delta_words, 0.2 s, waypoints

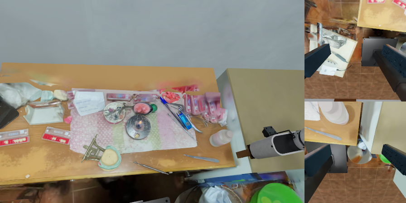R 437 599 108, 0 100 1, 98 0 19, 94. L -383 452 -34, 0 100 1, 98 0 19, 94. Camera 733, 17 91 39, 98 -18 0

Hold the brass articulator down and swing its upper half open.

R left 11 up 1 near 2 tipaway 2 ccw 1 tipleft 1 L right 5 down 7 away 8 tipaway 1 cw 2 close 40
